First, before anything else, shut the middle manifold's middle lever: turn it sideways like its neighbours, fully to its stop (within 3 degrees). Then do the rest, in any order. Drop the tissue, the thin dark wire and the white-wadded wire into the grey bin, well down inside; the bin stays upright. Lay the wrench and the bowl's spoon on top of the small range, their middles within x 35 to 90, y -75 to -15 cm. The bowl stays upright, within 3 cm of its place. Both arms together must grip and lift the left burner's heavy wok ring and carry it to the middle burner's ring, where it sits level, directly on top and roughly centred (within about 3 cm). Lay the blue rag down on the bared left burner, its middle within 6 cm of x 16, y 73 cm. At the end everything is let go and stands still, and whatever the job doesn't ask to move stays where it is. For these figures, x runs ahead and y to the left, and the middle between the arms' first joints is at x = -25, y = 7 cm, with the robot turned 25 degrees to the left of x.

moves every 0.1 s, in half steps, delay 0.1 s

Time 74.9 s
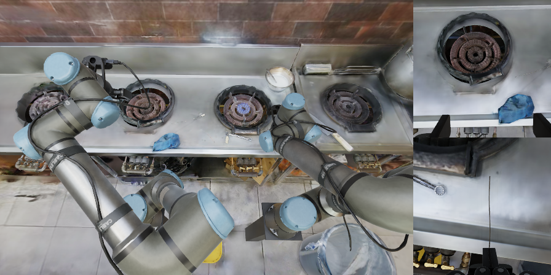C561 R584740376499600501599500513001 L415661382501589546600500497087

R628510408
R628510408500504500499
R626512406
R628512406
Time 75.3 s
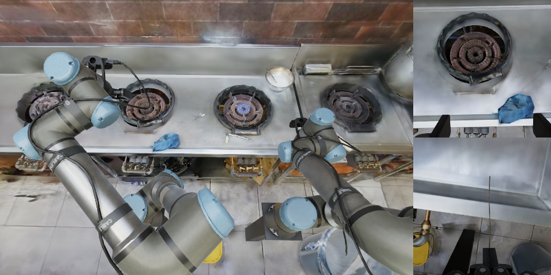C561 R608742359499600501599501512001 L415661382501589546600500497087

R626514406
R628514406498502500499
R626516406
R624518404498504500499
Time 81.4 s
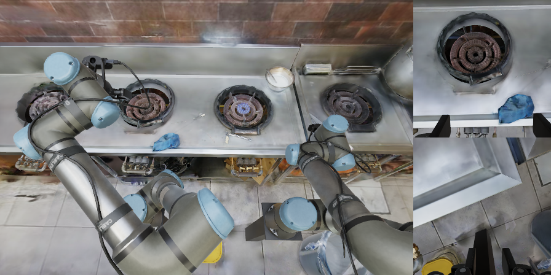C561 R612742356500600500591500458031 L415661382501589546600500497087

R370490592500526500500
R367494591500524500500
R367494591500522500500
R367496591498522500500
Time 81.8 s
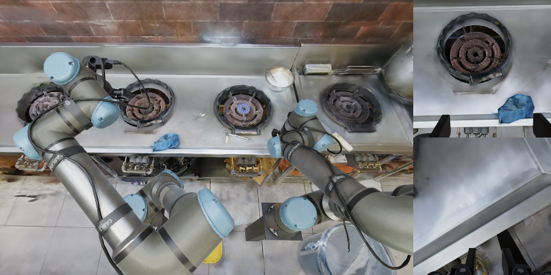C561 R588740373500600500583500445031 L415661382501589546600500497087

R367496589498522500500
R367498587500522500500
R367500587500520500500
R367500589500522500500
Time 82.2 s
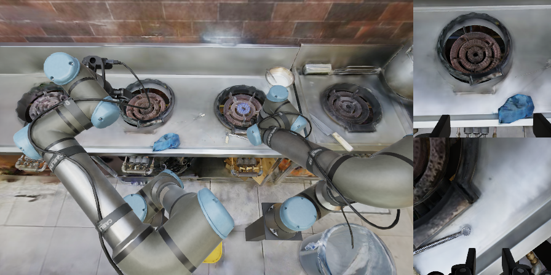C561 R564739389500600500575500434031 L415661382501589546600500497087

R367500589498522500500
R367500587500522500500
R367502587500520500500
R367502587500520500496
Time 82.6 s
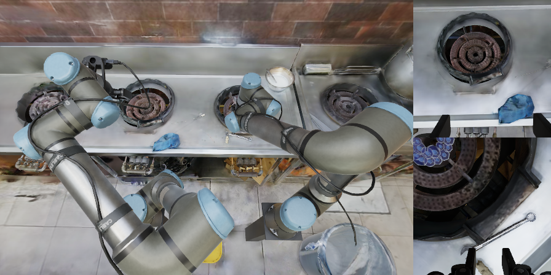C561 R539739406500600500565500424031 L415661382501589546600500497087

R367502587498522498500
R367506587498526498500
R367508587498528500500
R371520584500522500500
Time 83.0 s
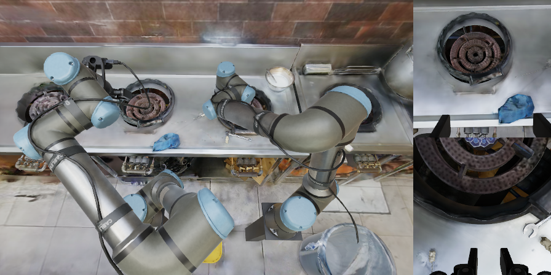C561 R512739424500600500551500414027 L415661382501589546600500497087

R373528582500514500500
R409550558
R444562538
R481548511
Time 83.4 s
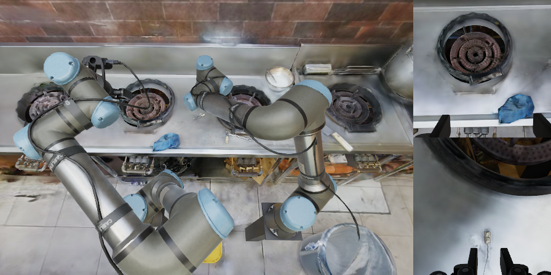C561 R494746435500600500545500411027 L415661382501589546600500497087

R490522507
hold
hold
R503526492500496500500
R507550484500494500500
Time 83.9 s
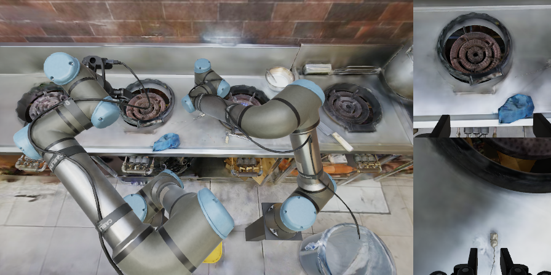C561 R493749436500600500546500411027 L415661382501589546600500497087

R507560484
R503550490
R502542496
R502542496
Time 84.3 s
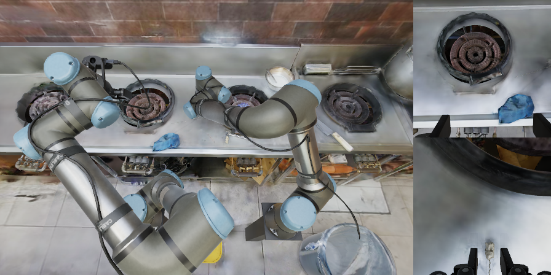C561 R494758434500600500548500412027 L415661382501589546600500497087

R502526498500498498473
R500512498500500498473
R500502498500500500475
R500502500500500500491
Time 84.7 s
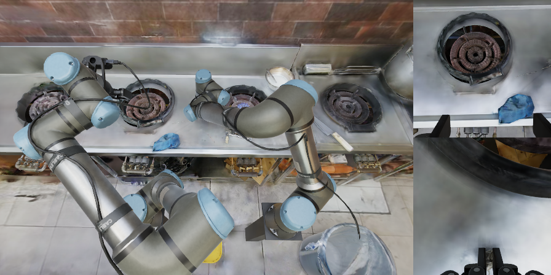C561 R494762434501600500548500412010 L415661382501589546600500497087

R500502498498500500491
R502500500498500500491
R500500500
hold
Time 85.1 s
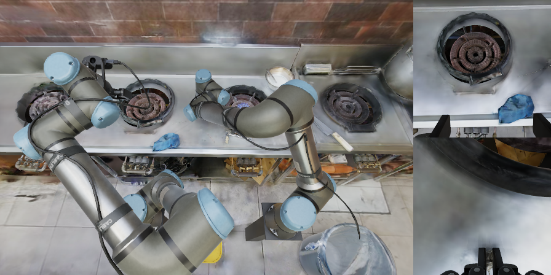C561 R494762434500600499548499412010 L415661382501589546600500497087

hold
hold
R500468498
R500432498
R498410500
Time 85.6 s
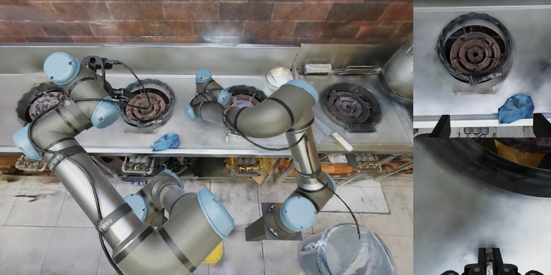C561 R494760433500600499548499412010 L415661382501589546600500497087

R498412502
R498448502
R498474502
R498496502
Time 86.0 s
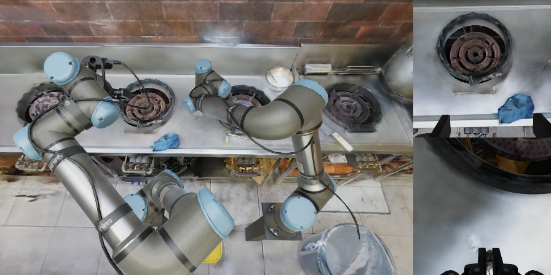C561 R494747433500600499548499412010 L415661382501589546600500497087

R498496502
R498496500
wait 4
R532484492
R565468486
R610464459
